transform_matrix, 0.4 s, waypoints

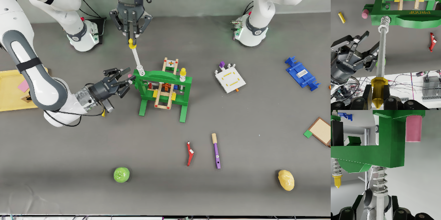R 426 -133 347, -57 82 -2, -82 -57 0, 37. L 397 -94 518, 53 -12 -84, 16 99 -4, 16. Camera 827 39 1061, -32 -4 -95, 0 100 -4
right matrix: 0.014 -0.820 -0.573 0.426 -0.021 -0.573 0.819 -0.133 -1.000 0.001 -0.025 0.347; gripper: 0.037
left matrix: -0.835 0.161 0.526 0.397 0.113 0.986 -0.124 -0.094 -0.538 -0.044 -0.842 0.518; gripper: 0.016

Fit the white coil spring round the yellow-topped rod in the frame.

right gripper: 0.038
left matrix: -0.827 0.157 0.539 0.394 0.111 0.987 -0.117 -0.089 -0.551 -0.037 -0.834 0.507; gripper: 0.000
